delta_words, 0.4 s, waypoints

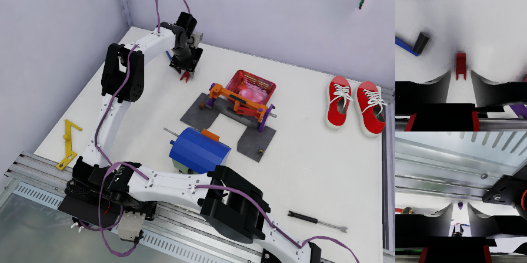R -144 783 270, 2 99 13, -99 0 14, 39. L -39 779 767, 22 90 39, 91 -4 -42, 53. Camera 800, 1 85 53, 100 -1 0

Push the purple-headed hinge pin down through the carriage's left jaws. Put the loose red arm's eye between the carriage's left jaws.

R right 1 up 1 away 2 cw 1 close 1 L right 2 near 1 tipaway 0 close 1
